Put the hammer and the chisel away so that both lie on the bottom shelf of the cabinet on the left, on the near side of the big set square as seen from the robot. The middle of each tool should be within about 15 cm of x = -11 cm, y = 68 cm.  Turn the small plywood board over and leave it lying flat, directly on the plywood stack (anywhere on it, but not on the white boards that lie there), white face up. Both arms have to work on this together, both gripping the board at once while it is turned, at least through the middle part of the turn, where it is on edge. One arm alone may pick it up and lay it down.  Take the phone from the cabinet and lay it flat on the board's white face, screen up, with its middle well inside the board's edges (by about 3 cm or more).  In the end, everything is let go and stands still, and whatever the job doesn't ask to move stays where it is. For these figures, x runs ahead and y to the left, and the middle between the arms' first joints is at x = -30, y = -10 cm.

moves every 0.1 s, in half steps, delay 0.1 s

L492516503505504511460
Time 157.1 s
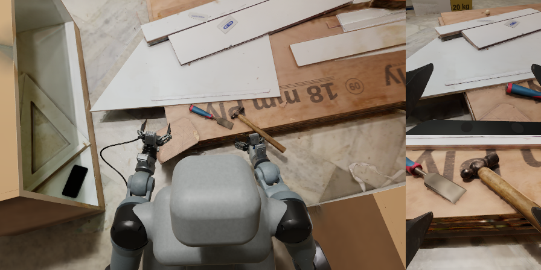C572 R549825362485560578598502518101e590763217 L449778361513523597599503486102e427759198

L483532506508506521460
L475556505509508527463
L477560503513510530482e458492513
L479568494513510532493e463492510
L479568488514510534500
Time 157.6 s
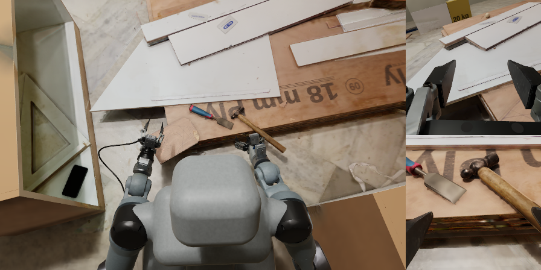C572 R549825362485560578598502518101e590763217 L445786362515515598595525481057e421758200

L484568478516510532500
L487568472516508532500
L492566463515508530500
L495562459515508528500
L497562451515508528500
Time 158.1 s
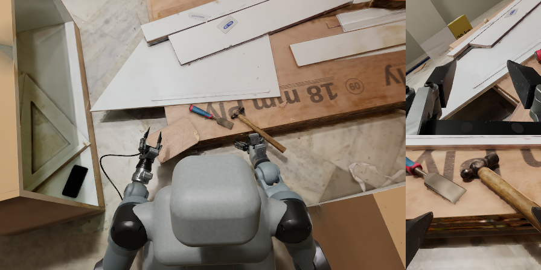C572 R549825362485560578598502518101e590763217 L442800355521504598581555480056e418757201

L502562448515508528500
L504558446515508528500
L506556446513508526500e483498508
L506554446511508525500e470494513
L512552445511510527500
